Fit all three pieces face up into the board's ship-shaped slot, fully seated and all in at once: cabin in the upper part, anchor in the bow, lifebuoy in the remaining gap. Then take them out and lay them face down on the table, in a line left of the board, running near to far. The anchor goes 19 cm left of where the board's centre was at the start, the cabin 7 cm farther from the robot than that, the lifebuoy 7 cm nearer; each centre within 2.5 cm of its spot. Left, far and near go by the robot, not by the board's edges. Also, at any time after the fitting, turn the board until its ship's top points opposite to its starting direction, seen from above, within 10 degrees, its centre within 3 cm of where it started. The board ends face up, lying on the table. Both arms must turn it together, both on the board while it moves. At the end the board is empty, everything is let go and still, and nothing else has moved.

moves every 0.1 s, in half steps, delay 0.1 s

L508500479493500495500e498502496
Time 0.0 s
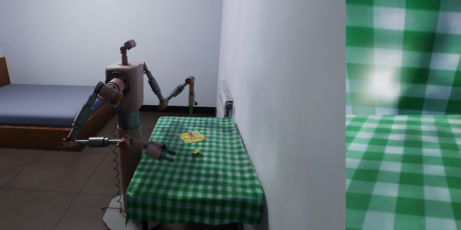C520 R505693590593534489489499401078e352672594 L544696797500600501490501400078e484676809

R504492498 L523494419476498485500e493508487
R504492498 L536480353457496475500e486512479
R502496498 L531456303440496470500e479516472
R502496498 L511434292433496475500e477518470
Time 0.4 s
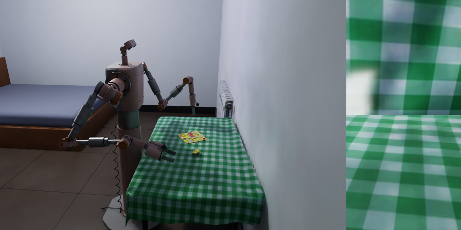C520 R505693590593534490489499401078e352672594 L550692772517595475493476403078e482678807

R504494498 L493426324440498484500e479514474
R502496498 L485442383459500492500e486510481
L489474453484502498500e495504490
L494492487
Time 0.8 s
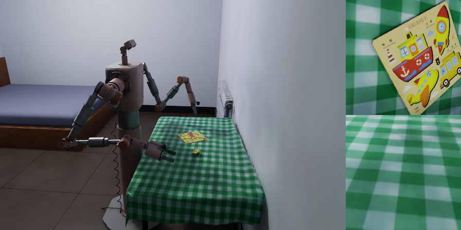C520 R505693590593534489489499401078e353672594 L549682747524582448491449415078e479680804

L498496496
L500496496
L500496496
L498496496
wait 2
R517502526499490506495
R534504551497482510495
R538498556497480510493
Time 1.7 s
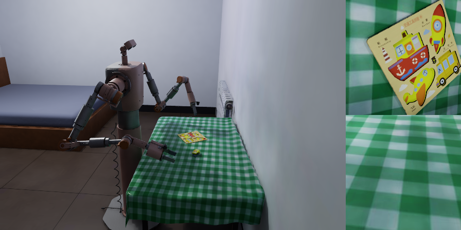C520 R508694594592538494495498400075e357675591 L549682746524582448491449415078e478680803

R539500558497480512494
R543500560495478513500
R538500554497480510500
R538502552497480510500
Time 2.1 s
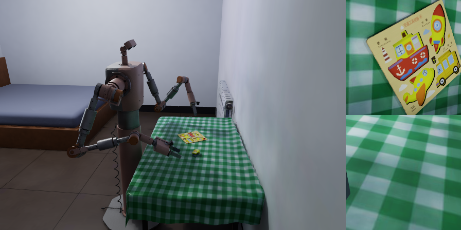C520 R515694605589546507509496401070e371681584 L549682746524582448491449415078e478680803

R541506558497476512500
R538504550497480510500e578524491
R538504550497480510500e581524501
R541504558497480512500
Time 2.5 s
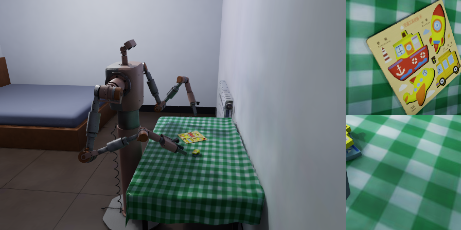C520 R522696616582554518525495403070e388686580 L549682746524582448491449415078e478680803

R536502552497482510500
R536500554497480510500
R539502558497478512500
R538500556497480510500
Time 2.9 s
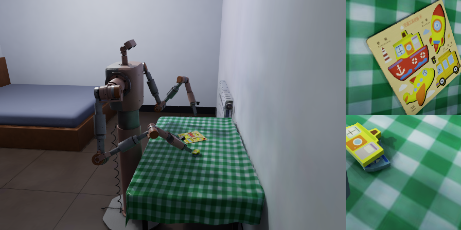C520 R530697627573562528539495408070e406689581 L549682746524582448491449415078e478680803

R539500558497480510500
R541502560497478512500
R536502554497480512500
R531506545497484510500
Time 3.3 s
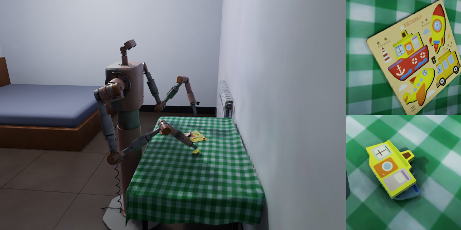C520 R537698638563569537553498415070e424688584 L549682746524582448491449415078e478680803

R529510541497486508500
R526512533499488508500
R519510528499488506500
R515508523498490504500
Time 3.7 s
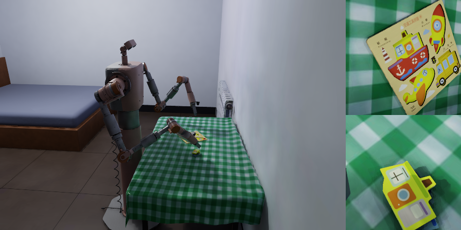C520 R542701645555573541561499420070e435687586 L549682746524582448491449415078e478680803

R510504515500494504500
R504508504
R502512498
R499514494
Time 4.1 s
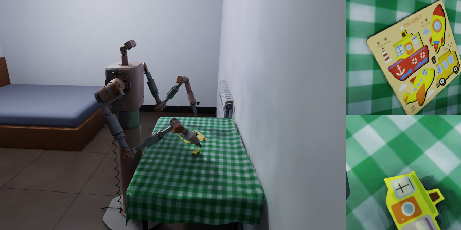C520 R544702647553573543563500422070e438686587 L549682746524582448491449415078e478680803

R499512494
R498514496
R498512496
R500506498
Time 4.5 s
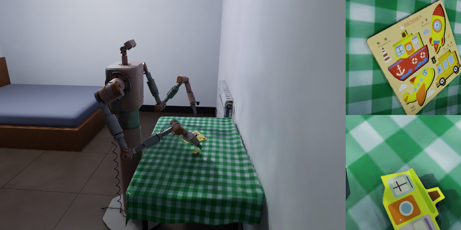C520 R544704646553573543563501422070e437687587 L549682746524582448491449415078e478680803

hold
hold
hold
R502510498498500498500
R506518497
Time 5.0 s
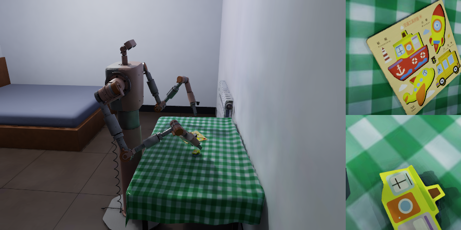C520 R544704646553573543563500422070e436687587 L549682746524582448491449415078e478680803

R506520497496500500500
R506516495
R504514498
R504510498
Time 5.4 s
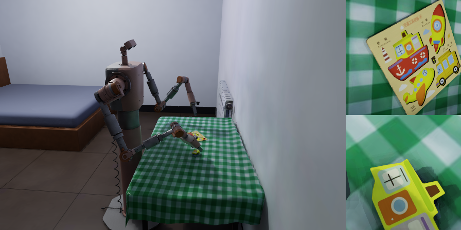C520 R545708645553574542563499422070e436687587 L549682746524582448491449415078e478680803

R500510500
R500512500
R500512500
R500506498
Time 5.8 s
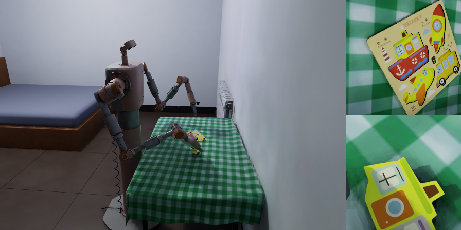C520 R545710645553574542563499422070e435687587 L549682746524582448491449415078e478680803

hold
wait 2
R500498502498500498495
R500498500498500498495
R500498500500500500492
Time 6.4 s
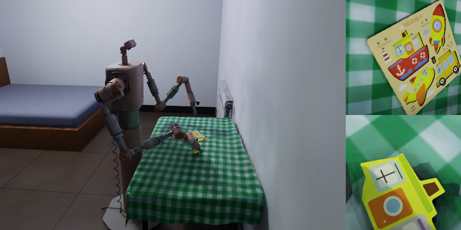C520 R545711645553574541563498422066e435687587 L549682746524582448491449415078e478680803

R500500500500500500492
R500500500500500500492
R500500500500500500492
R500498500500500500492
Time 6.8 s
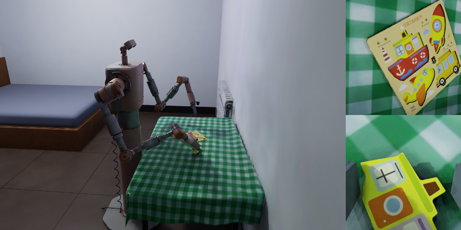C520 R545711645553574541563498422054e435687587 L549682746524582448491449415078e478680803

R500498500500500500492
R500500500500500500492
R500500500500500500492
R500500500500500500495
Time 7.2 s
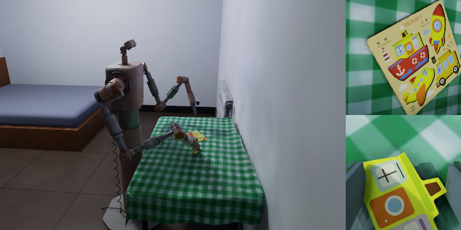C520 R545711645553574541563498422049e435687587 L549682746524582448491449415078e478680803

R500500500500500500495
R502474500500500500506
R504450500
R504462500
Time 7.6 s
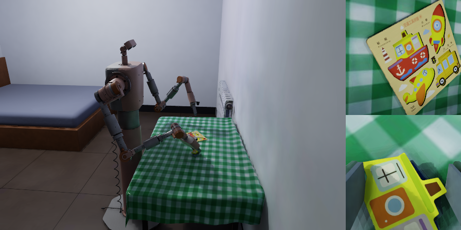C520 R545707645552575541563498422049e436687586 L549682746524582448491449415078e478680803

R502488500
hold
hold
hold
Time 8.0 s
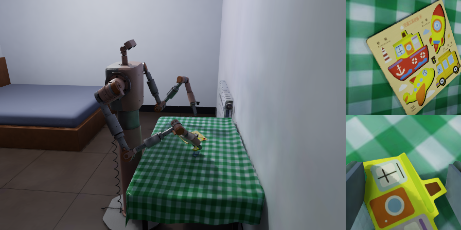C520 R546705645553574541563497422049e439686587 L549682746524582448491449415078e478680803

R499500530500492500500
R501502560500486500500
R500502574500482500500
R499500546500488500500
R501498544500488500500
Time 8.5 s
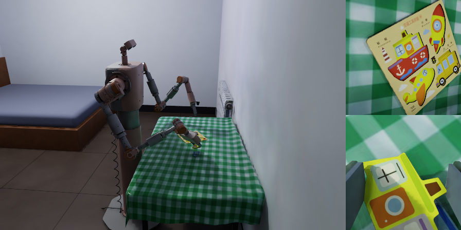C520 R545705657549574546570498429049e442686591 L549682746524582448491449415078e478680803

R503498562500482500500
R503498564500484500500
R501498566500482500500
R502498570500480500500
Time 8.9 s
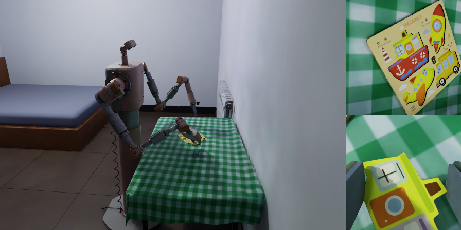C520 R546705668543574551578497438049e448684596 L549682746524582448491449415078e478680803

R503500564500484500500
R501500566500482500500
R502498572500480500500
R503496568502482502500
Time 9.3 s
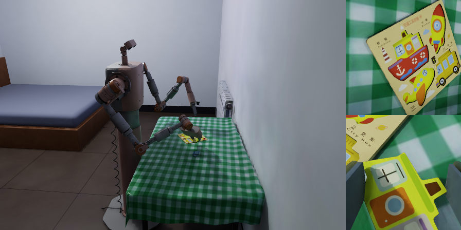C520 R546705682535574556586497449049e454682602 L549682746524582448490449415078e478680803

R503496566502482502500
R504498570500482500500
R503498564500484500500
R503498566500482500500
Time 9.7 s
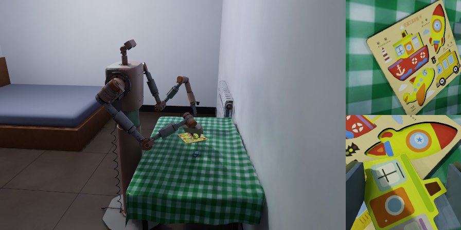C520 R547705695527574561592498461049e461678609 L549682746524582448490449415078e478680803

R502498572500480500500
R501496566500482500500
R501496566500482500500e541468526
R502498570500480500500e545462527
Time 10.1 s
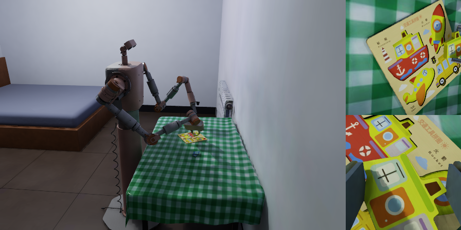C520 R547704709519574564597498474049e468673617 L549682746524582448490449415078e478680803

R503500562500482500500
R502506556500486500500
R501510550500486500500
R501510542500488502500
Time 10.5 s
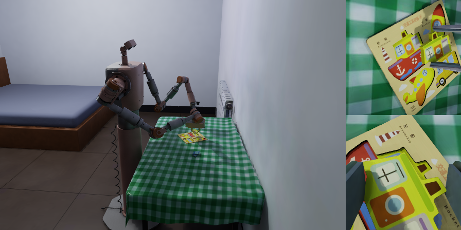C520 R548705721511574566599497486049e474667623 L549682746524582448490449415078e478680803

R502508536500490502500e523472522
R501506526500492500500e519478512
R501510508
R500514496
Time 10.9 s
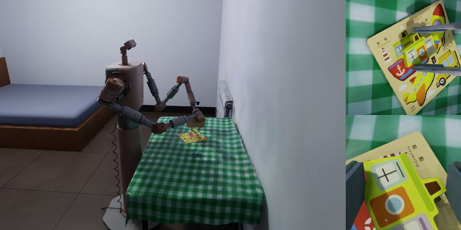C520 R548707726507574567600498492049e477663627 L549682746524582448490449415078e478680803

R499516492
R499514494
R499514494
R499512494
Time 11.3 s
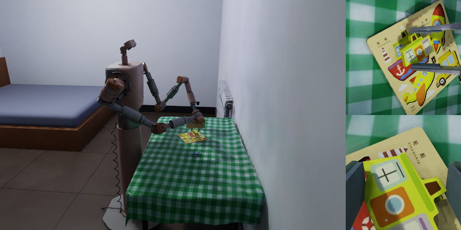C520 R548709725507574567600497492049e477664626 L549682746524582448490449415078e478680803

R501512494e504500485
R500506496e507498487
R500506496
hold
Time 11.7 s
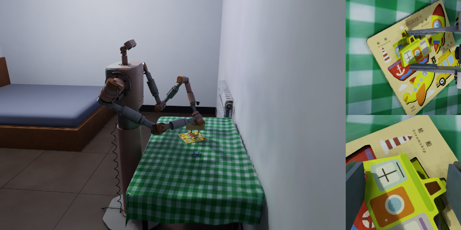C520 R547711724507574567600498492049e477664625 L549682746524582448490449415078e478680803

hold
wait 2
R505496506
R509496507500502500500
R511496507
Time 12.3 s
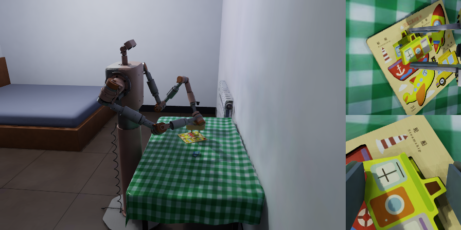C520 R548711724507574567600498492049e477663625 L549682746524582448490449415078e478680803

R504502504
R498510500
R496514498
R500508498
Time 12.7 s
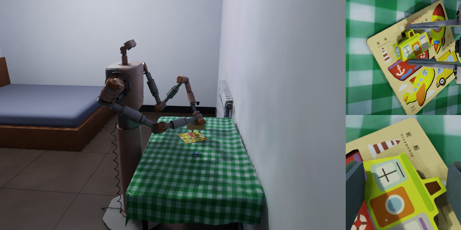C520 R549711725508574567600498491049e478663626 L549682746524582448490449415078e478680803

R500504500
hold
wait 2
R497502494
R497502490
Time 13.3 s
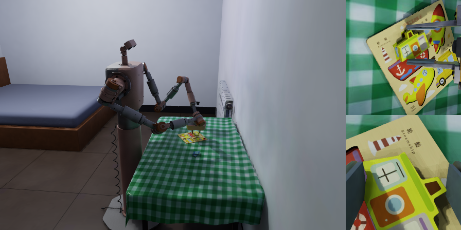C520 R549712725508574567600498491049e477663626 L549682746524582448490449415078e478680803

R498506496
R498508504
R498506504
hold
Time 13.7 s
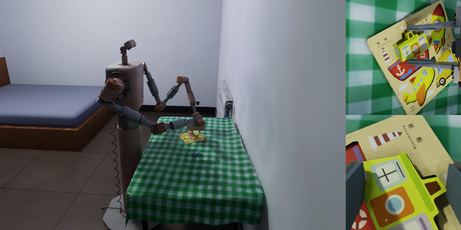C520 R549713724508574567600498491049e477664625 L549682746524582448490449415078e478680803

hold
hold
R500504500
R500506500
R498506502
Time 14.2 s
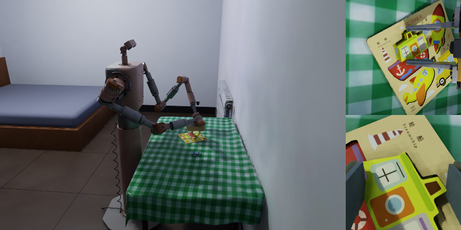C520 R549714724508574567600497491049e477664626 L549682746524582448490449415078e478680803

R498502504
R496502504
R496502504
R498502504e508492497
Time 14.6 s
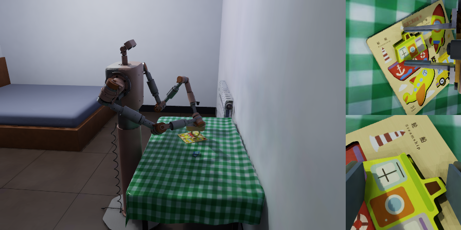C520 R548714725508574567600498491049e477664626 L549682746524582448490449415078e478680803

R498502504e510492495
hold
hold
hold
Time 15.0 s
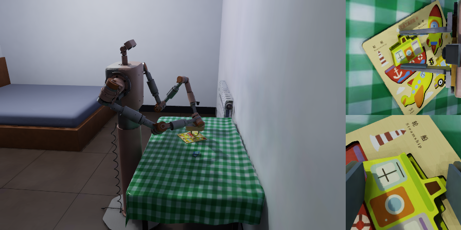C520 R547714727507574567600498492049e477663626 L549682746524582448490449415078e478680803

hold
R504500502
R506498503
R508498503
R510500503
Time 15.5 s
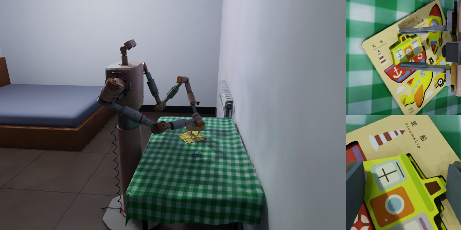C520 R548714727507574567600498492049e478663626 L549682746524582448490449415078e478680803

R506500501500498500514
R504500500500498500507
hold
hold
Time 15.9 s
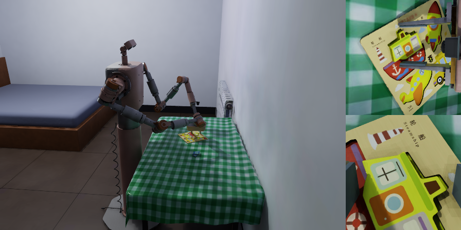C520 R549714727507574567600498492057e479662627 L549682746524582448490449415078e478680803

hold
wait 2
R500486500
R500474500
R497470472502510498504
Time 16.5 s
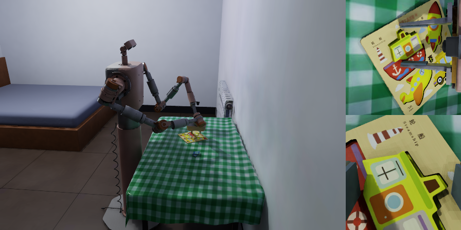C520 R549713727506574567600499492057e478663624 L549682746524582448490449415078e478680803

R496470446504518498500
R496476430504520498500
R496484428504522498500
R496490428504522496500
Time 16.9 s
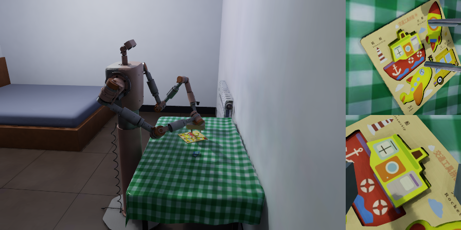C520 R549707715517572567597498477060e474668613 L549682746524582448490449415078e478680803

R495496434504520496500
R495496432504520496500e463528434
R494494428504522498500e459526436
R497494432504520496500
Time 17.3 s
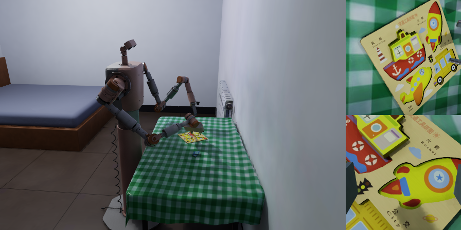C520 R548705701529570565592497461060e465675601 L549682746524582448490449415078e478680803

R497494432504520496500
R494494430506522497500
R495494432504520498500
R495494432504522498500
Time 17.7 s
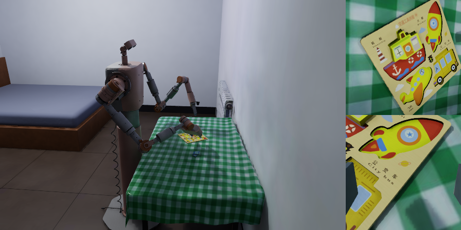C520 R547704687540567562585497448060e456679591 L549682746524582448490449415078e478680803

R496492430504522498500
R495496432504520498500
R495494432504522496500
R494494428504522496500
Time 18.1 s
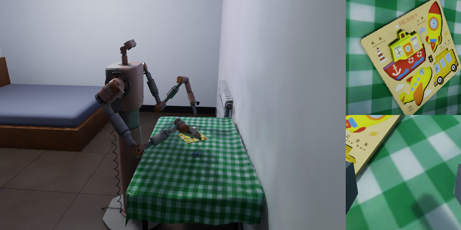C520 R546703673551565556575498434060e447682584 L549682746524582448490449415078e478680803

R495494434504520498500
R495494432504522498500
R494494428504522498500
R495494432504520498500
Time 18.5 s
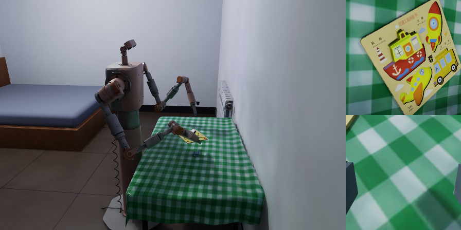C520 R545702659560562549564499423060e437684578 L549682746524582448490449415078e478680803

R495498440504518498500e453510491
R496504448502516498500e455510495
R495506458502514498500
R496504466502510498500
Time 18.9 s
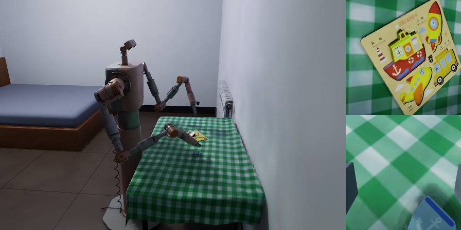C520 R544702648567561543554500416060e429685576 L549682746524582448490449415078e478680803

R497502472502508500500
R499502476502506500500
R500500486
R499506492
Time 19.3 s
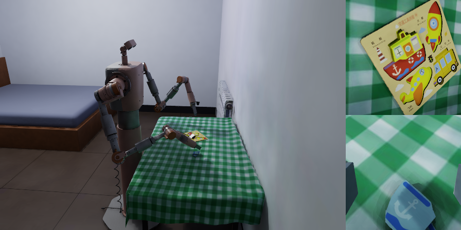C520 R544703643569560540550501413060e425686575 L549682746524582448490449415078e478680803

R500510496
R500512496
R500512496
R498512496
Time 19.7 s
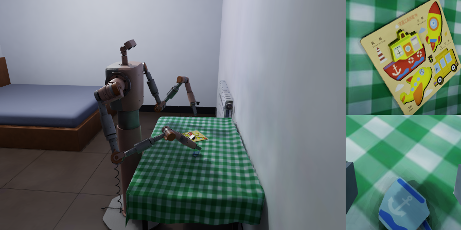C520 R544704642570559540550501413060e424685574 L549682746524582448490449415078e478680803

R498506498
hold
hold
hold
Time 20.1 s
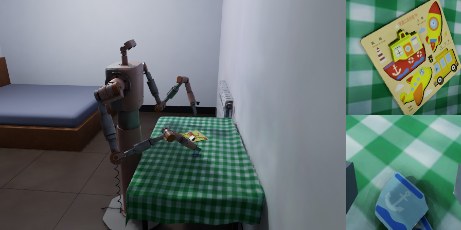C520 R544705642570559540550501413060e424685573 L549682746524582448490449415078e478680803

R501500506498492498500
R501500510498484498500
R501506508498482498500
R500510504498482498500
R498510502498488500500
